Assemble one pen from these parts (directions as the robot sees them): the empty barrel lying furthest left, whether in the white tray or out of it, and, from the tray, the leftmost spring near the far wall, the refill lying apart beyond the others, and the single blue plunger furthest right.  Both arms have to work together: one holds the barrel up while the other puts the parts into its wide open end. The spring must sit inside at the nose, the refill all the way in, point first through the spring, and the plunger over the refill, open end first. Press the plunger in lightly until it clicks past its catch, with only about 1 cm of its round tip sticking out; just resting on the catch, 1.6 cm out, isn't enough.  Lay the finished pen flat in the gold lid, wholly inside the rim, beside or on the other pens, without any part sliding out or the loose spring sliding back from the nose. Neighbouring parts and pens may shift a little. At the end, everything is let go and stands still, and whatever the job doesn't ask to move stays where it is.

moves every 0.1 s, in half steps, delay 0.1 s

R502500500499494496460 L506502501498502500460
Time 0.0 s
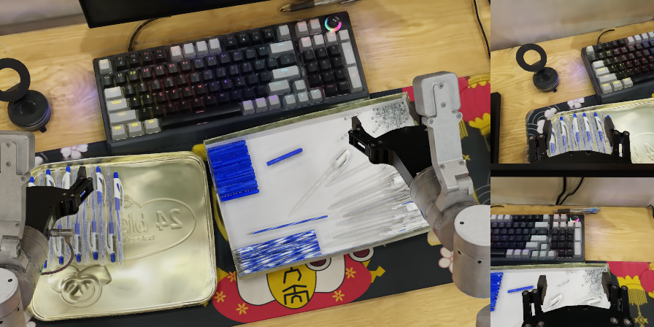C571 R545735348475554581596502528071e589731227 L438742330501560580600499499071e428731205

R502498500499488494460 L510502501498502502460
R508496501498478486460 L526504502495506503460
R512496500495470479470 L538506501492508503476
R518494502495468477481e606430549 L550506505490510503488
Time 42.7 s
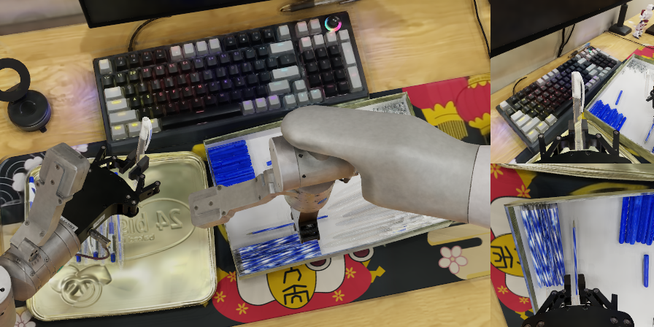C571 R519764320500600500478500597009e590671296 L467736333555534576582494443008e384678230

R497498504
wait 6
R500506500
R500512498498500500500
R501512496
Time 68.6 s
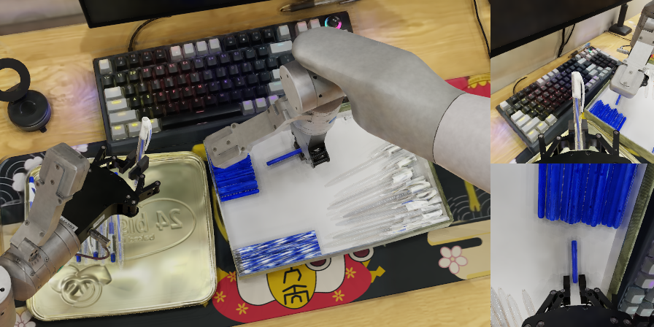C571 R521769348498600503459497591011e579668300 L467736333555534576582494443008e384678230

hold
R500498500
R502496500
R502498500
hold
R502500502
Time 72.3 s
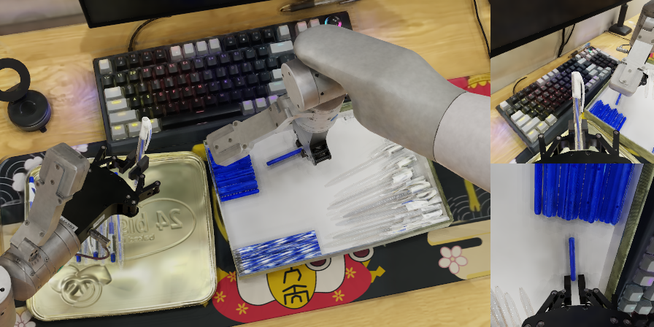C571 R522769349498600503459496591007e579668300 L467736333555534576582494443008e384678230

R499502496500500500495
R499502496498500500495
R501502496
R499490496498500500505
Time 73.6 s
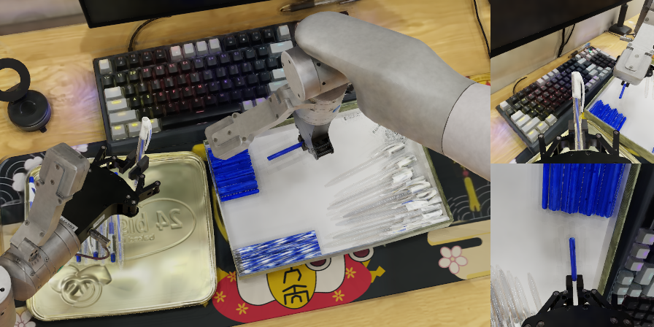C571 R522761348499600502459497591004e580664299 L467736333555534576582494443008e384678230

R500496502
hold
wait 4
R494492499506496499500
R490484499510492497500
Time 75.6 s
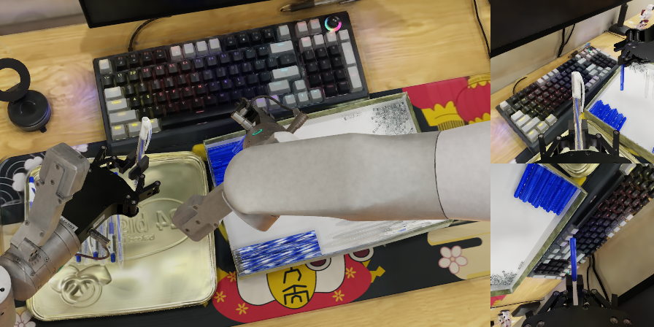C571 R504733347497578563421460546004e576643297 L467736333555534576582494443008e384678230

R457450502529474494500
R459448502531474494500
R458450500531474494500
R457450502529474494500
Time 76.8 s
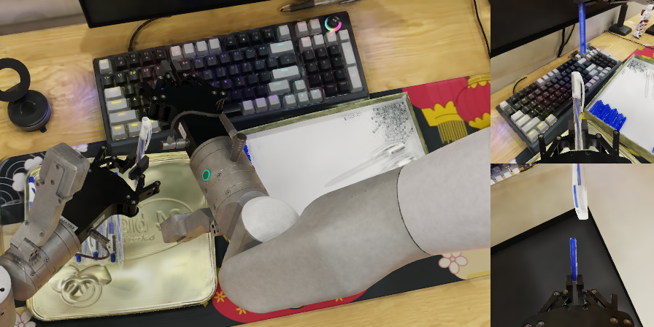C571 R477702349459531586412463471004e564630293 L467736333555534576582494443008e384678230

R482500496508492497500e499516508
R488500496506494497500e507520511
R495512495
R495516495
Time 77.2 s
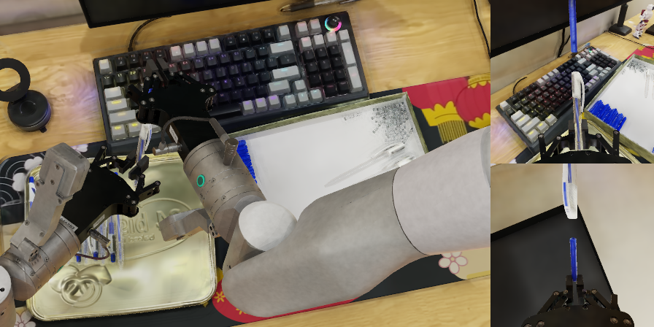C571 R474702349456527586413465466004e564632294 L467736333555534576582494443008e384678230

R495516493
R495514493e508528513
R499510496e513526512
R502510498
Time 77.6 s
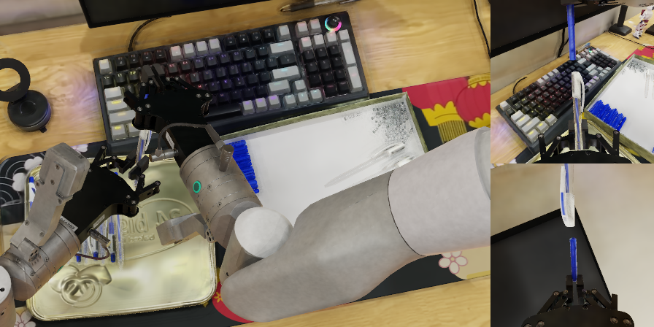C571 R473704348456527586413465466004e564634295 L467736333555534576582494443008e384678230

R500506500
R498504498
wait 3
R499506496
R499510494
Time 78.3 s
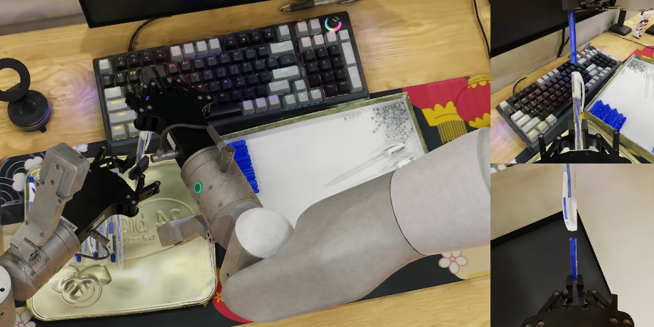C571 R473704347456527585413465466004e564636296 L467736333555534576582494443008e384678230

R499512494
R501512494e511526510
R501510496e515528510
R504512499
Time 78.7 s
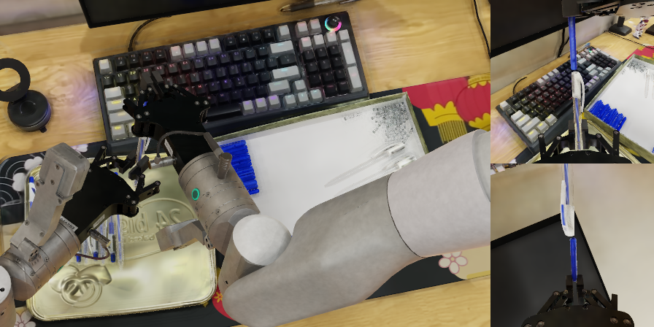C571 R473706346456527585413466465004e564638297 L467736333555534576582494443008e384678230

R502506500
R500504500
R500504498e509520505
R500504498e513522506
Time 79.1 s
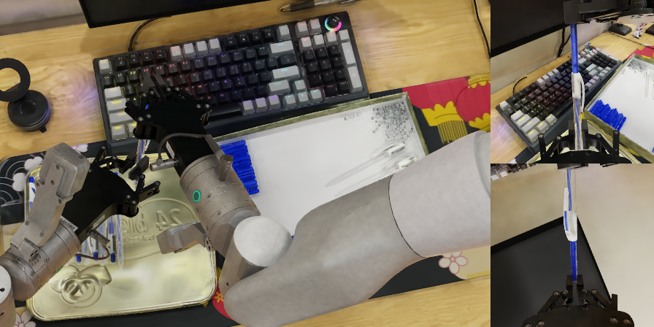C571 R473707346456527585413466465004e565640298 L467736333555534576582494443008e384678230

R502506500
hold
hold
hold
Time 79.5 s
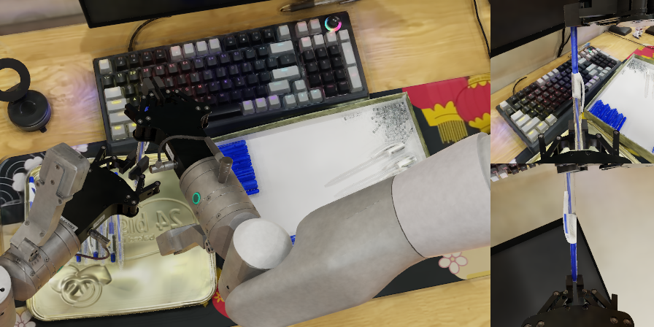C571 R473707346456527585413465466004e566643298 L467736333555534576582494443008e384678230

R500504500
R498508498
R499510496
R499512496
R497514494e503524506
R497516494e505528507
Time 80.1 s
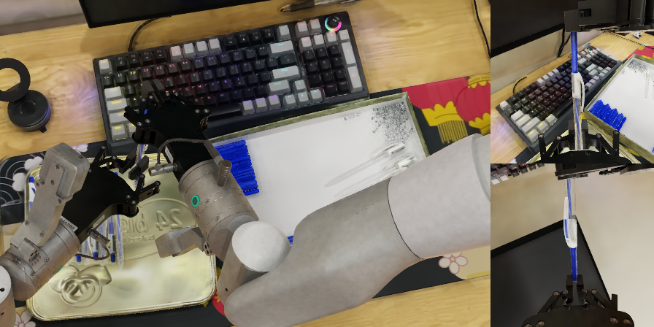C571 R472709345456527586413466465004e566644299 L467736333555534576582494443008e384678230

R499514496
R499512496
R497512494
R499510494
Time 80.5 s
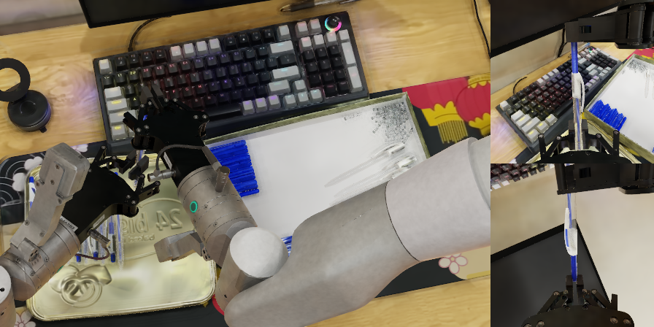C571 R472711344456527585413465466004e566647300 L467736333555534576582494443008e384678230

R499512496e501518504
R497514494e501522504
R499514494
R499512496
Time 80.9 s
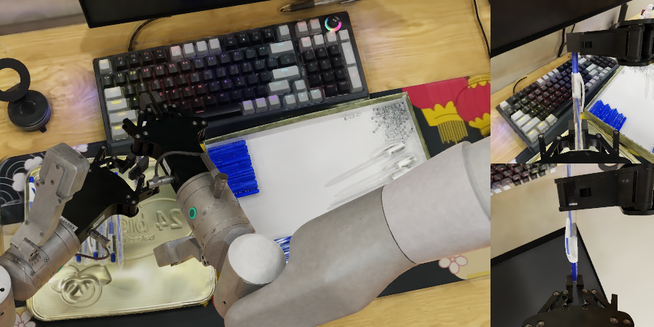C571 R472713343456527585413466466004e566650300 L467736333555534576582494443008e384678230

R497514495
R497512495
R499510496
R499508496
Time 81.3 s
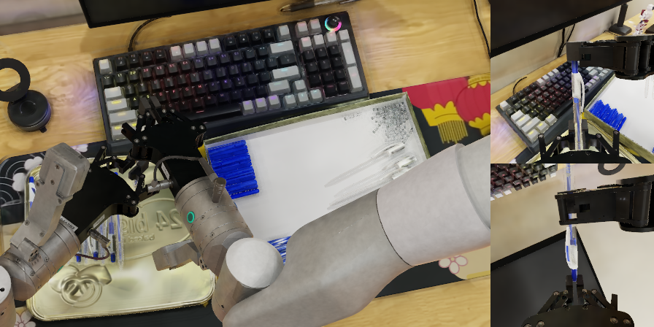C571 R471715343456527585413465466004e565652301 L467736333555534576582494443008e384678230

R499510496e504518503
R499510496e504520503
R499512496
R499510494
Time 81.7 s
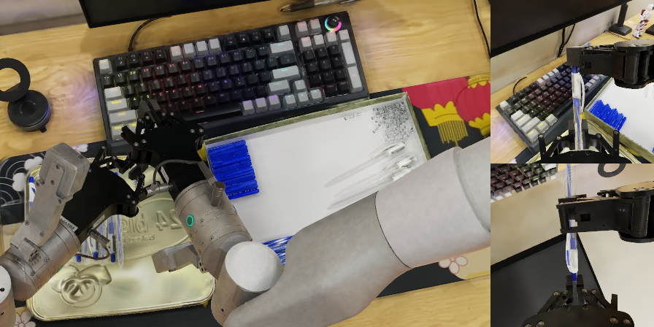C571 R471716342456527586413465466004e565654301 L467736333555534576582494444008e384678230

R499508494
R499506496
R499506496
R499506496
R499506496
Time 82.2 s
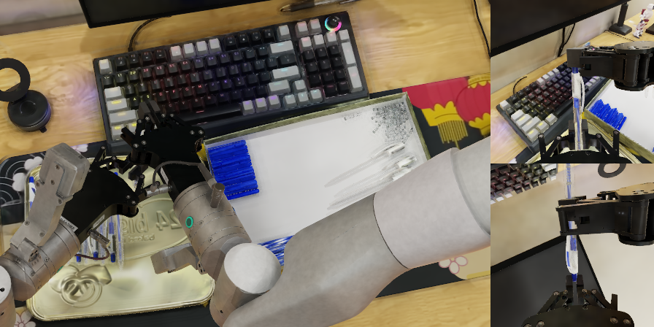C571 R470717342456527586413465466004e564654301 L467736333555534576582494444008e384678230

hold
hold
hold
R500502500500498500520
R500500500500498500520
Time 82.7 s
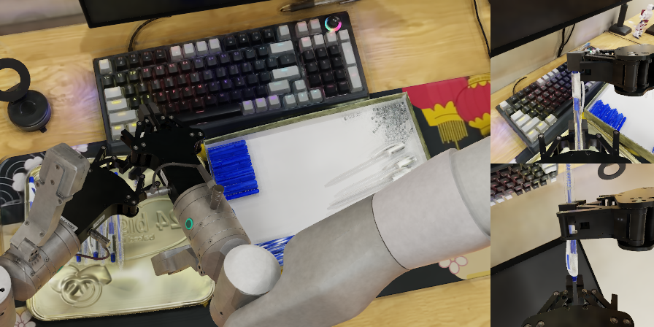C571 R470717342456527585413465466007e564654301 L467736333555534576582494443008e384678230

R502500500500500500514
hold
hold
hold
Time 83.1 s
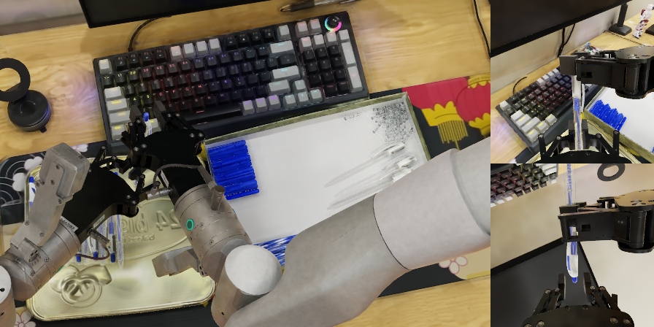C571 R470717342455527585413465465023e565654301 L467736333555534576582494443008e384678230

hold
R504492499
R508488497
R526480500
R544474500
R562478506 L500504498496498501493
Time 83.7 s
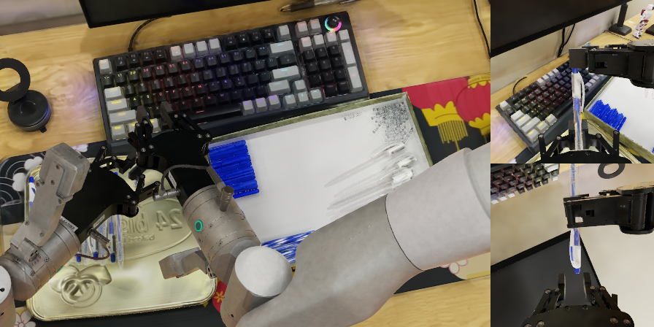C571 R474715341455528585413465465023e569652300 L467736333555534576582494443008e384678230

R569482509 L501508494492498503493
R565488511 L503506494492500503493
R563488511e577508480 L501510492487500506493
R569488511e588512474 L504516486480498511493
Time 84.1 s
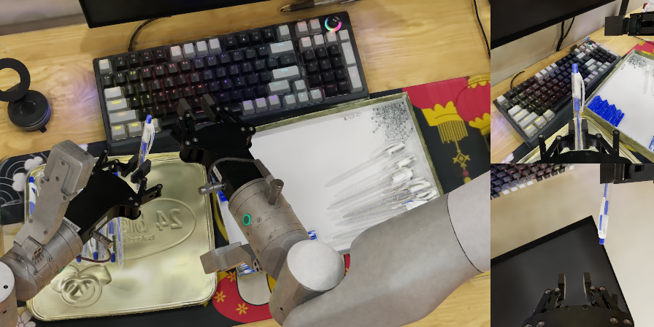C571 R488711342454527585413466464023e584649296 L468738331553542574583492444008e384677230

R573492512 L504512486480498511493
R573492510 L508512485479500509493
R573488512 L508514485477500509493
R571488514e584518449 L510512487481500509493
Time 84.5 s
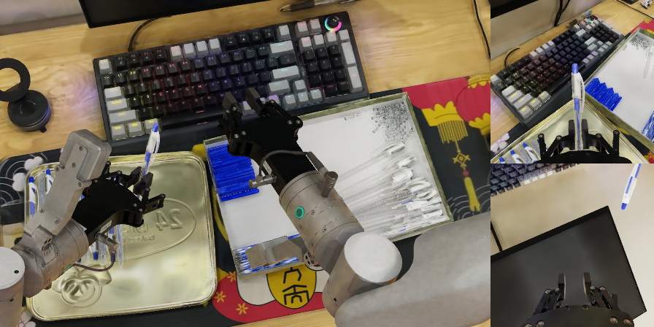C571 R500711343454528585413465465023e598650291 L468742328549556567584490447008e384676232

R565488513e582526445 L510516485476498513493
R565492511 L511522479470498516493
R540494505 L513518480470500516493
R516496504 L511520479468500516493
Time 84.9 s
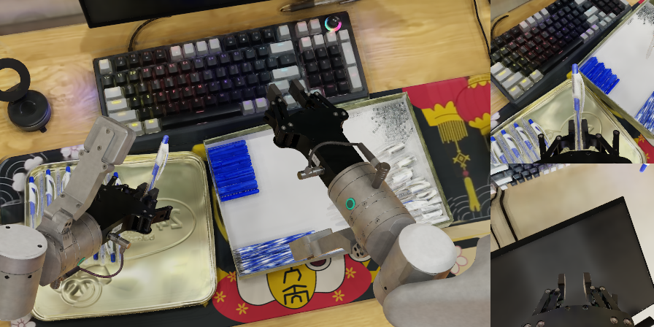C571 R513709345455528585413465466023e612653281 L470747323540575552586487451008e387675239

Re509520495 L511522481468500516493
Re509522495 L510522483470500516493e525512550
R504504501 L509522481470500516493e529512552
L511524479468498514493
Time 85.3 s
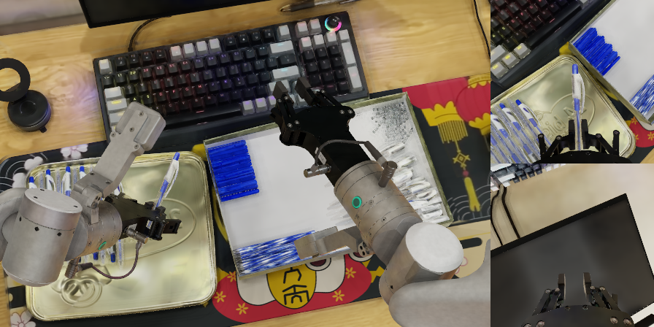C571 R513709345455527585413465465023e614655279 L472752318530590531588486456008e392675250

L511524481468498516493
L508526483470500516493
L505516491483500510493
Re505516497 L501516496491500507493
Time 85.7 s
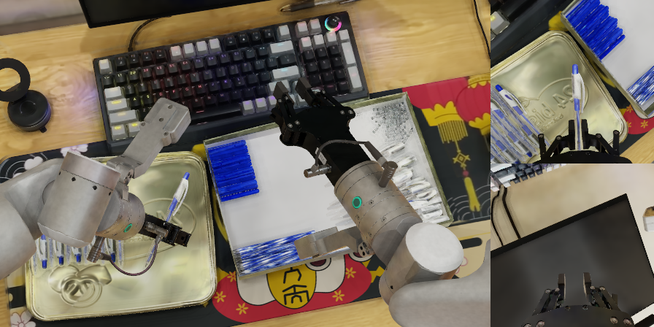C571 R513708345455527585413465465023e615655279 L473756315522597513590485459008e398676259

Re505516497 L499520494491500505493
L501520492489500505493
L501516494491500505493e515486520
L500516498e510486514
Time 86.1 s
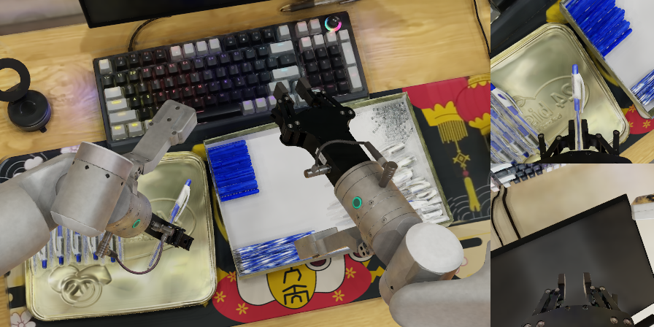C571 R513709345455527585413465465023e615656279 L474760314519598507591485461008e400676262

L498514500
L498516498
L500516498
L501510496
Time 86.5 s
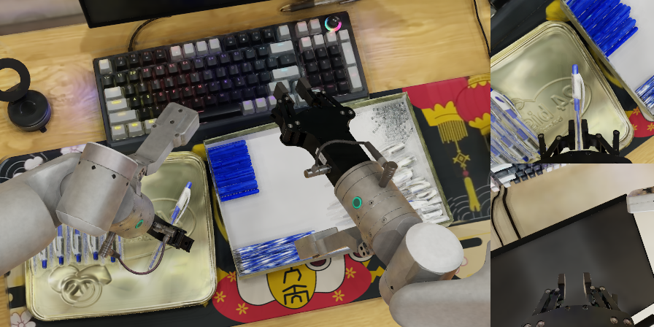C571 R513709345455527585413465465023e615657279 L473762314518598507591486460008e402675263

L501504496
hold
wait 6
L502506500
L502512500
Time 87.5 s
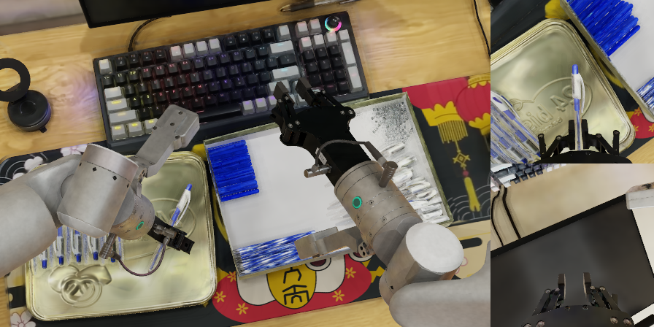C571 R513709345455527585413465465023e615657278 L474763313518598506591486460008e402675264

L500512500498500500493
L498514502
L500514502
L500512500e507494509
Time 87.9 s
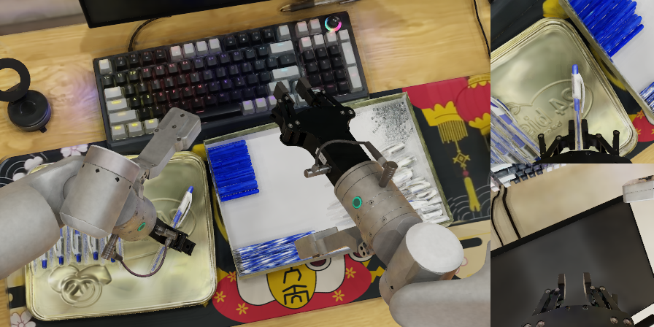C571 R513708345455527585413465465023e615657278 L474766313518598505591486460008e403676264

L500510502e507490509
L495508505
L497510504
L500510502
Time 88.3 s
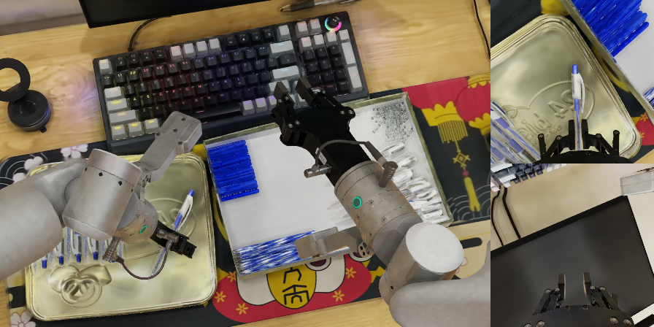C571 R513708345455527585413465465023e615657278 L474768313518598505591486460008e403675265

L500500500
L500500500
L500500500
L498498500
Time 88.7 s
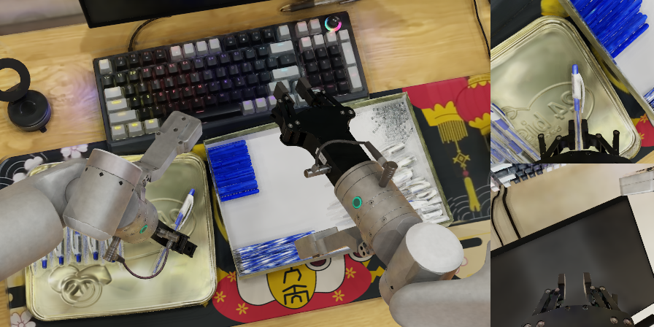C571 R513708345455527585413465465023e615657278 L474768313518598505591485461008e403676265

hold
hold
hold
L498498502500500500517
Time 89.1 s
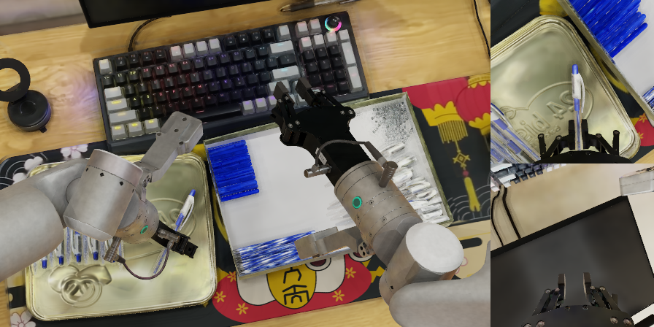C571 R513708345455527585413465465023e615657278 L474768313518598505591485460008e403675265

L498496502500500500517
L498496502500500500513
L496498501
L494490501
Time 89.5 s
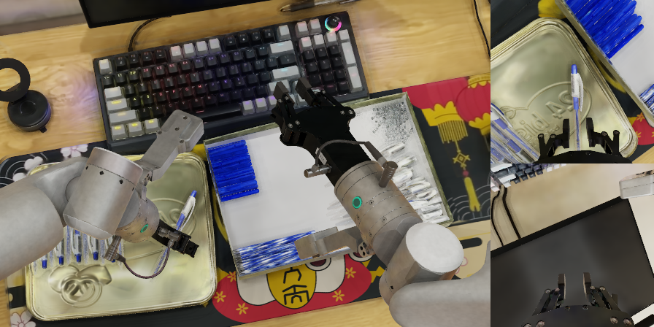C571 R513708345455527585413465465023e615657278 L475767313519598505590485460023e403675265

L496484501
L500464502
L500450502
L499440506
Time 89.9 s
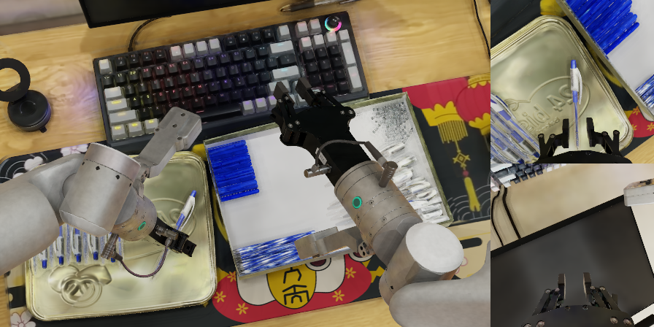C571 R513708345455527585413465465023e615657278 L474762313518598504591485461023e402672265

L499440504e494454499
L499450504e496456499
L497462506
L497480504
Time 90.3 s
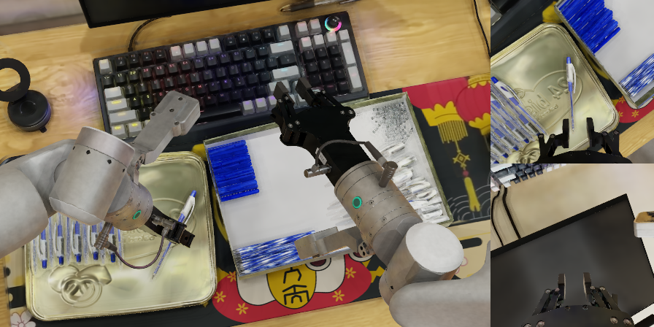C571 R513708345455527585413465465023e615657278 L474751313518598505591485460023e401665264

L498494502
hold
hold
hold
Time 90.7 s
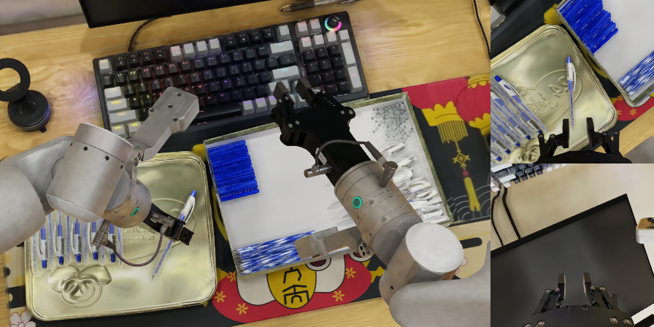C571 R513708345455527585413465465023e615657278 L474750313518598505591485460023e401664264

hold
hold
hold
hold
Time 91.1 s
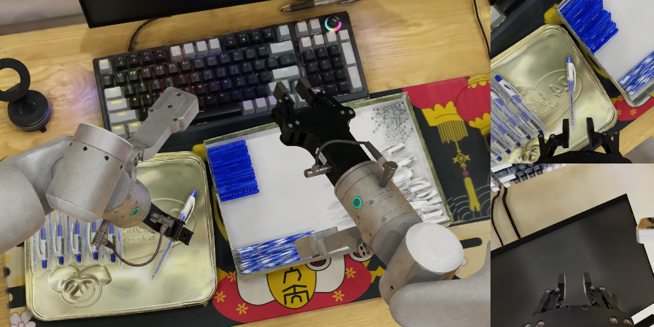C571 R513708345455527585413465465023e615657278 L474750313518598505591485460023e401664264

hold
hold
hold
hold
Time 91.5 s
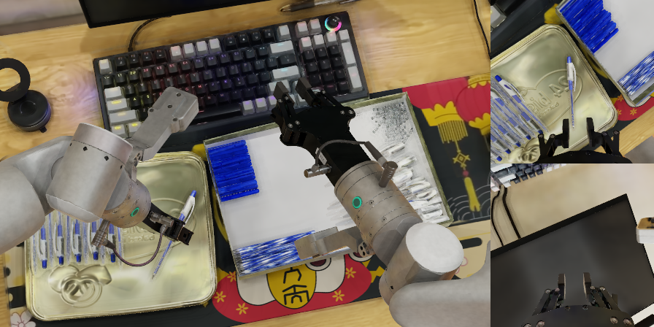C571 R513708345455527585413465465023e615657278 L474750313518598505591485460023e401664264

hold
hold
hold
hold
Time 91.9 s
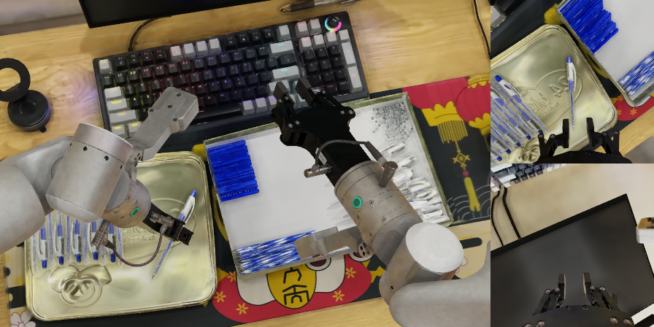C571 R513708345455527585413465465023e615657278 L474750313518598505591485460023e401664264

done
